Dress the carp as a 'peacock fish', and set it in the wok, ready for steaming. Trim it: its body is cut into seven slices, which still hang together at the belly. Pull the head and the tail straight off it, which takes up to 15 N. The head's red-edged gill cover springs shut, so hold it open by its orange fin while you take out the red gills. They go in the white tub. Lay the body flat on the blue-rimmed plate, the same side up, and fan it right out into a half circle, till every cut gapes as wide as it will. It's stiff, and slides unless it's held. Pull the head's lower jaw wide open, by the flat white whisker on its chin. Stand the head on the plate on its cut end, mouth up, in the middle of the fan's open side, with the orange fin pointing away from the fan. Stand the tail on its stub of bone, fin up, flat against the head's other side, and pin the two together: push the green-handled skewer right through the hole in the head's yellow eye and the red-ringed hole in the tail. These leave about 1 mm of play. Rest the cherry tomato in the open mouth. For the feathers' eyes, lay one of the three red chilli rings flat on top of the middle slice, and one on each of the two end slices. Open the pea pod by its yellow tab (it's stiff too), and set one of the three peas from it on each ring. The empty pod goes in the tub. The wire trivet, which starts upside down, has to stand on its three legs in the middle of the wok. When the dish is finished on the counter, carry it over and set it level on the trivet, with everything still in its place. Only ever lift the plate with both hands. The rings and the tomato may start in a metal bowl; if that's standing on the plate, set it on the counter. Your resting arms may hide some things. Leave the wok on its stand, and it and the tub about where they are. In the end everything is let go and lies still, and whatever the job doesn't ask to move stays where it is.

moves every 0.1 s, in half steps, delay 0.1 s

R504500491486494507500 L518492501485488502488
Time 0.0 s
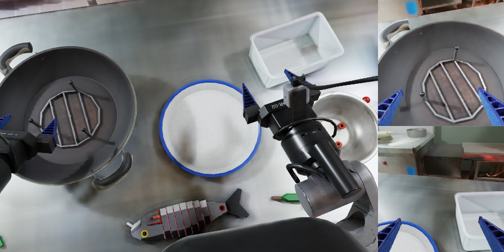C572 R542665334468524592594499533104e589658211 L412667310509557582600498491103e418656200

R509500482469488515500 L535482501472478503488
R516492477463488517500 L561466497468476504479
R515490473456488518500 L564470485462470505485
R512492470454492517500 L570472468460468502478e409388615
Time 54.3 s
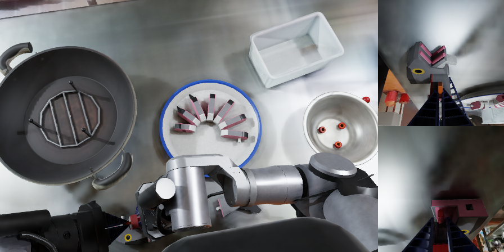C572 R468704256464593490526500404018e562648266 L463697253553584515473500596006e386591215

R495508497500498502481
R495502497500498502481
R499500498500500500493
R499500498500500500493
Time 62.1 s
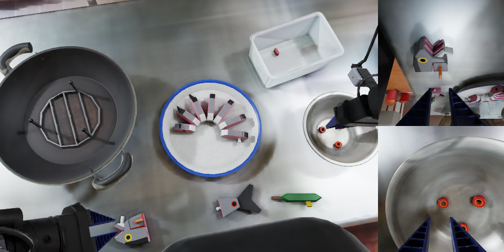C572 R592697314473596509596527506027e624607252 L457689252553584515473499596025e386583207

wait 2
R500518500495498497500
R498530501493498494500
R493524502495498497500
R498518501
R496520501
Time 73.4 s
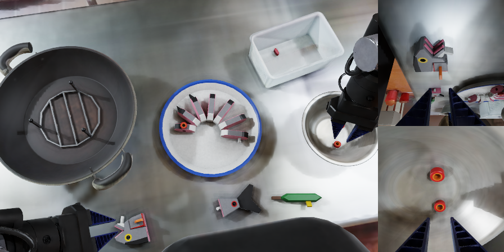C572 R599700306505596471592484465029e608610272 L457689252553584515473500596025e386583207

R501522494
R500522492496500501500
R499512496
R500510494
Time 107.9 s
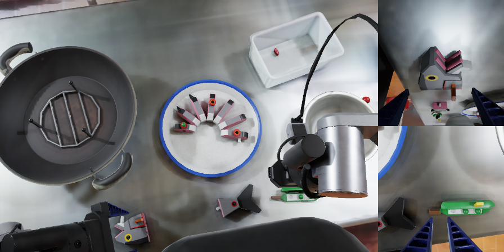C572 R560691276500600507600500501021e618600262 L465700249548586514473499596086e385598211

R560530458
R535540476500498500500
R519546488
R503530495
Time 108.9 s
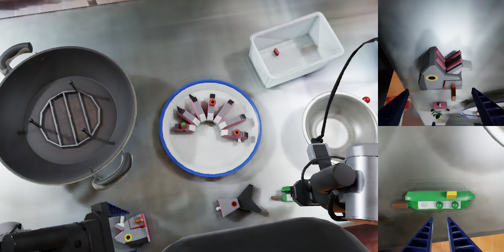C572 R571699269500600508600500503021e625596253 L465700249548586514473499596086e385598211

R496526499
R497522497
R498518500
R498510500
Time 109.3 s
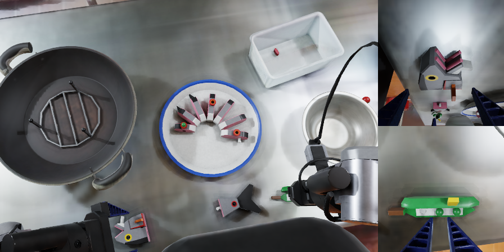C572 R571704269500600509600500502021e624599253 L465700249548586514473499596086e385598211

R498510500
R498514501
R498516500
R498514500
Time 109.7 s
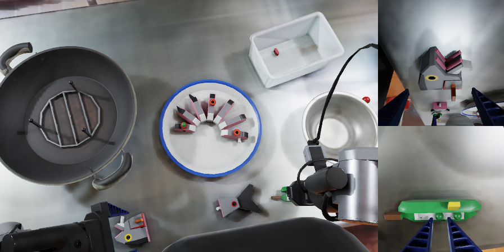C572 R571706270500600509600500502021e624601253 L465700249548586514473499596086e385598211

R498508500500500500495
R498504500500500500495
R498502500500500500490
R499500498500500500492
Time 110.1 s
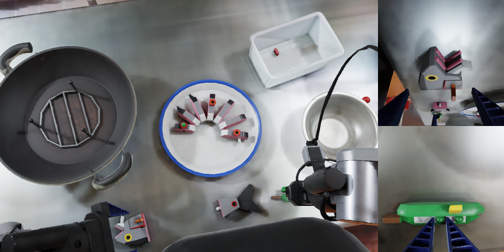C572 R571707270500600509600500502015e624602253 L465700249548586514473499596086e385598211

R499500498500500500493
R500500498500500500495
R500500500500500500495
R500500500500500500495
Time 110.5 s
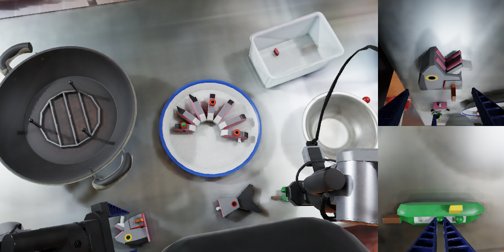C572 R571707270500600510600500502010e624602253 L465700249548586514473499596086e385598211

R500500500500500500505
hold
hold
hold
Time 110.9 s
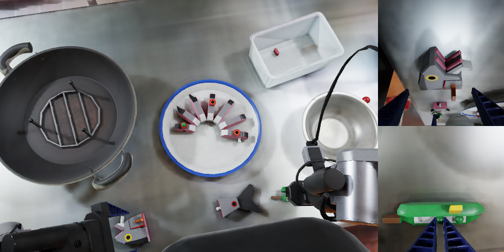C572 R571707270500600510600500502010e624601253 L465700249548586514473499596086e385598211

R501470496
R502438492
R491428510500500500500
R477436525
R458456551502500500500
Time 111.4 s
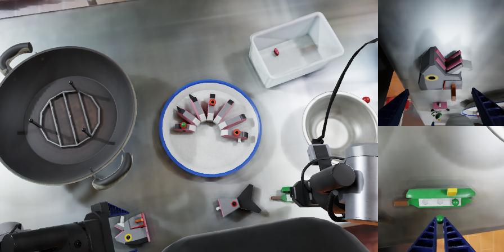C572 R569695269500600507600500501010e623596255 L465700249548586514473499596086e385598211

R446474565500500500500
R427488584
R418492601500500502500
R411492607
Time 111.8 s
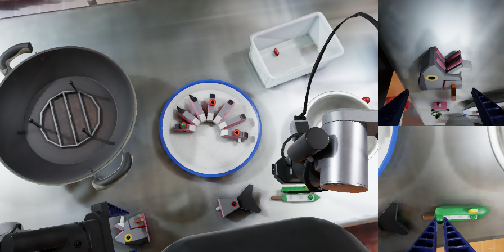C572 R558692281500600506600499501010e616602264 L465700249548586514473499596086e385598211

R412490610500502500500e409556572
R411484607498502500500e400544567
R409480607
R411472607498504501500
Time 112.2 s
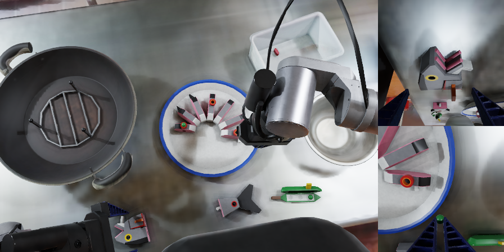C572 R540690302500600504600500501010e598612279 L465700249548586514473499596086e385598211

R412468603
R422472596
R431476584498502500500
R448496565
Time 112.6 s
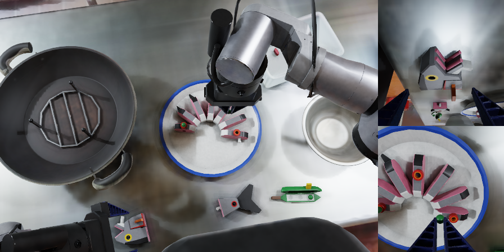C572 R522685322500600502600500501010e575611288 L465700249548586514473499596086e385598211

R455512555498504500500
R477532533
R487538517498504500500
R500526508
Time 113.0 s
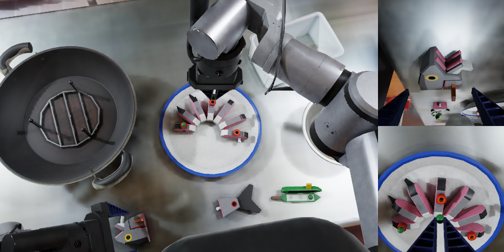C572 R515689330500600501600500500010e560610289 L465700249548586514473499596086e385598211

R500510502
hold
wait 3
R499508504
R501516504
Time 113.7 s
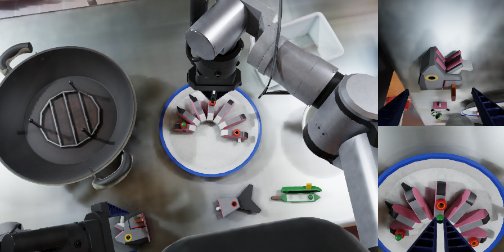C572 R515691331500600500600500499010e557612289 L465700249548586514473499596086e385598211

R500518500
R500512498
R500510500
R500514500
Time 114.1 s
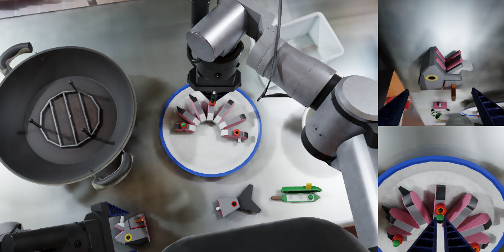C572 R515694332500600500600500499010e557613289 L465700249548586514473499596086e385598211

R500516500
R500516500
R500510500500498500514
R499504498500498500511
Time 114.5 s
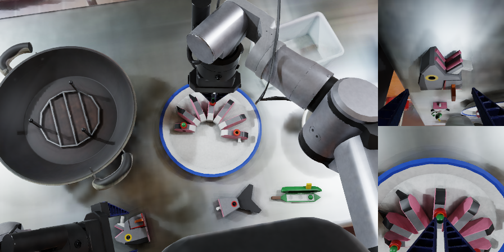C572 R515696332500600500600500499012e556614288 L465700249548586514473499596086e385598211

R498502500500500500507
hold
hold
hold
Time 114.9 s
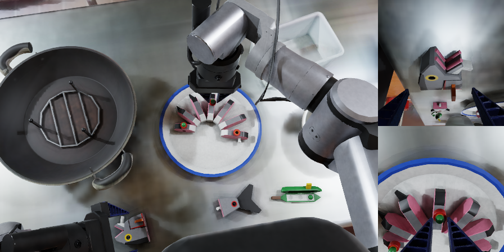C572 R515697332500600500600500499021e556614288 L465700249548586514473499596086e385598211

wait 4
R500472502
R498446501500498500500
R509436496502492499500
R522444485503490495500
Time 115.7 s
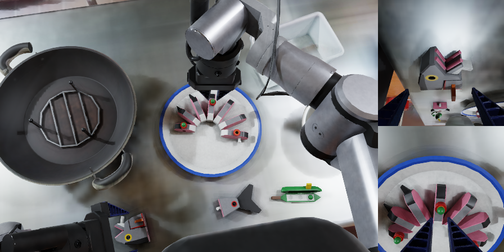C572 R515691332501600500600499501021e558612289 L465700249548586514473499596086e385598211

R539470469502490492500
R548490457501488494500
R569514439501490494500
R579526427502490492500
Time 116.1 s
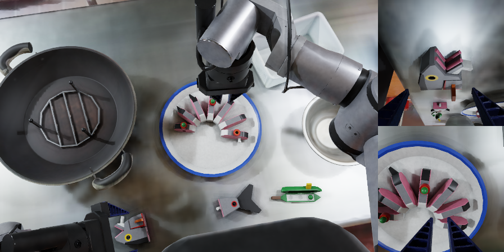C572 R523685325505600503600495507021e570610289 L465700249548586514473499596086e385598211

R585536417501492494500
R586538413501494496500e602500466
R589538409501496496500e599494459
R586534404501496496500
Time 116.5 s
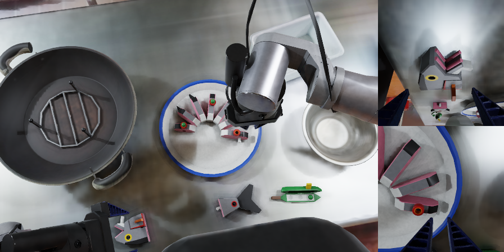C572 R542693307509599505599491511021e593611281 L465700249548586514473499596087e385598211

R587524401
R587516401500500498500
R585502402502502500500
R584490398501502502500
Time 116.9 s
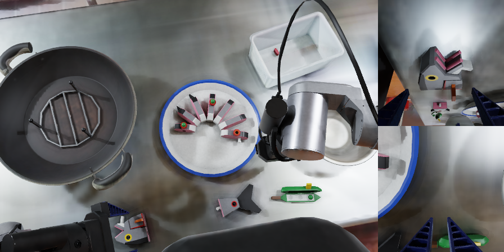C572 R558697291510599507599490510021e609607271 L465700249548586514473499596087e385598211

R575478410501504504500
R564472421500506506500
R552484441502506509500
R545496452502508509500
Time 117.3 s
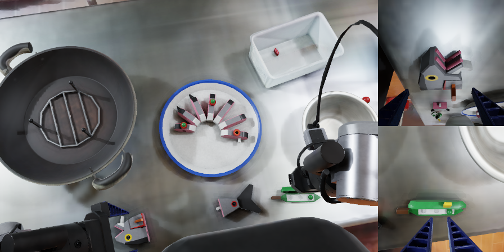C572 R572693274506600508600494506021e622594256 L465700249548586514473499596087e385598211

R528518470500508508500
R514534485500506506500
R507526496
R503510495
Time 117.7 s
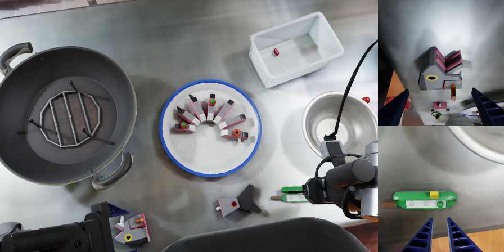C572 R577696269501600509600499502021e626587249 L465700249548586514473499596087e385598211

hold
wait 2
R499516498
R499528498
R500524494
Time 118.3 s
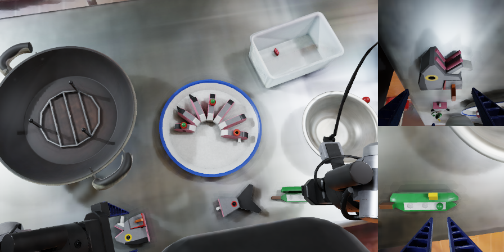C572 R577699269500600509600500502021e626589249 L465700249548586514473499596087e385598211

R500520498
R500520500
R502518500
R502510500
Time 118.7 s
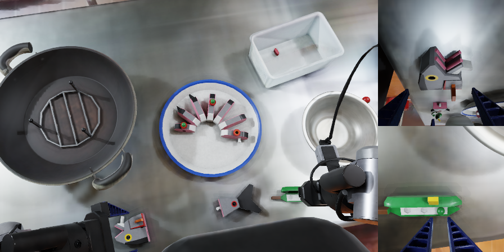C572 R577703269500600509600500502021e626593250 L465700249548586514473499596087e385598211

R502510500
R500512500
R500516500
R502516500
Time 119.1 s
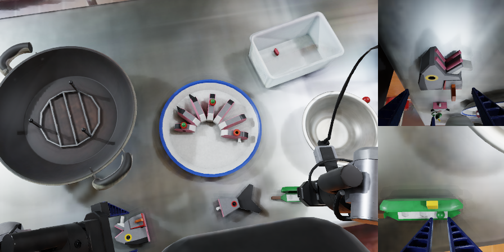C572 R577706269500600509600500502021e626595251 L465700249548586514473499596087e385598211

R502510500500502500495
R502502499500502500495
R500500500500500500490
R500500500500500500492
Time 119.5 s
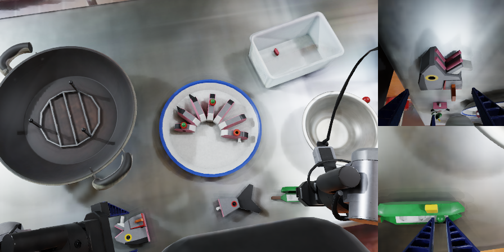C572 R577707269500600509600500501014e625596251 L465700249548586514473499596087e385598211

R502500500500500500493
R502500500500500500495
R502500500500500500495
R502500500500500500495
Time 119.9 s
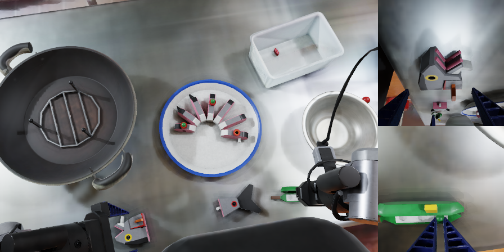C572 R577707269500600509600500501010e625596251 L465700249548586514473499596087e385598211

R502500500500500500505
hold
hold
hold
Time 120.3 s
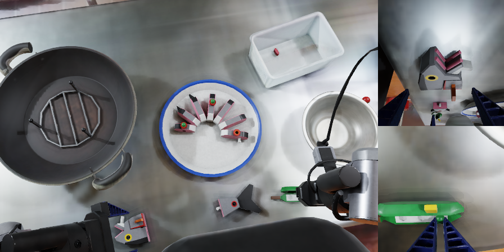C572 R577707269500600509600500501010e626594250 L465700249548586514473499596087e385598211

R501468496
R502436492
R488428505
R478436515500498500500
R460456535498498501500
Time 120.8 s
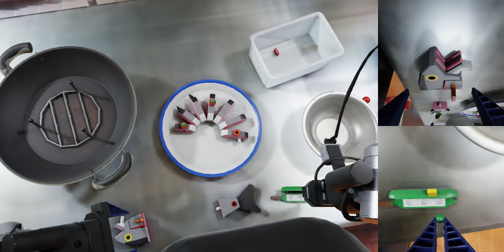C572 R576697268500600507600500500010e626589250 L465700249548586514473499596087e385598211

R448474551
R426488570500500502500
R416494580
R404488591500500500500
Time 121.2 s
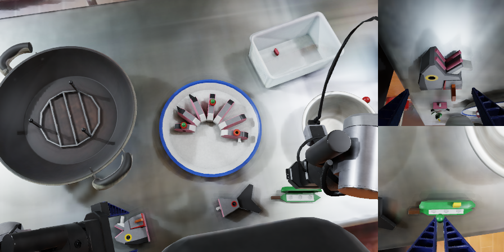C572 R565692278500600505600500500010e620596259 L465700249548586514473499596087e385598211

R402482591498500500500e419568582
R402472591498502501500e415550575
R408466586
R420466579498502500500
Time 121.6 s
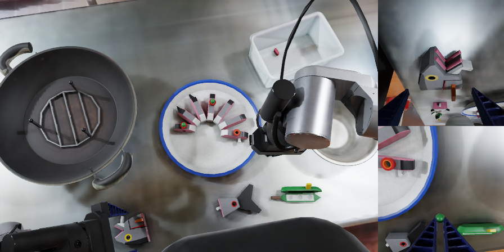C572 R546688296500600503600500500010e605608275 L465700249548586514473499596087e385598211

R430470565
R446494550498500501500
R457514539
R476532521
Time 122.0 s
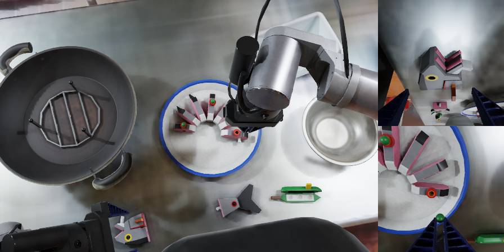C572 R533685308500600501600500500010e591609283 L465700249548586514473499596087e385598211

R485538511498500500500
R496526501
R496510499
hold
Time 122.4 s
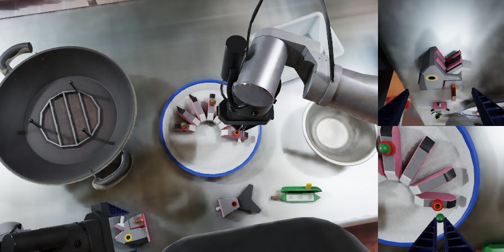C572 R531691310500600500600500499010e587612284 L465700249548586514473499596087e385598211

R496498499
R496498499
R496500499
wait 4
R498508500
R496516499
R499520498
R502514499
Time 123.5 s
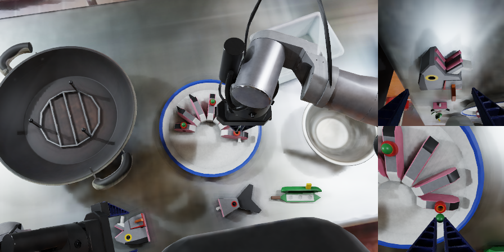C572 R530692310500600500600500500010e586613284 L465700249548586514473499596087e385598211

R502512500
R500514500
R500516498
R500516498
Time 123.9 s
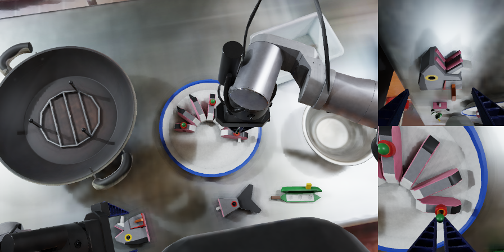C572 R530695310500600500600500500010e586615284 L465700249548586514473499596087e385598211

R502510500
R502506500500502500514
R502502500500502500511
R502502499500502500507
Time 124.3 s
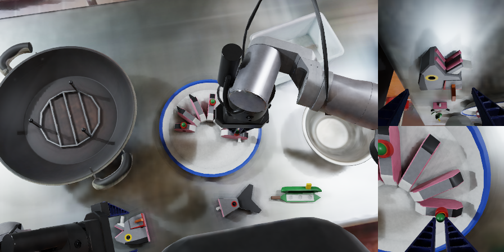C572 R530696310500600500600500499017e585615284 L465700249548586514473499596087e385598211

hold
hold
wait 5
R500468502500502498500
R499438504502504499500
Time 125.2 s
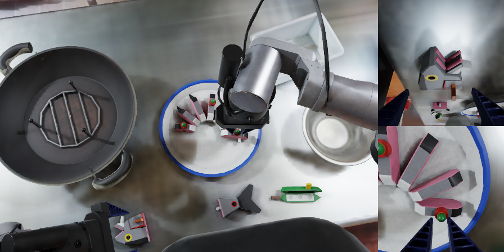C572 R530696309500600500600500498021e586615284 L465700249548586514473499596087e385598211

R501438494505514497500
R511458474503522495500
R519492451500528494500
R523516442499534496500
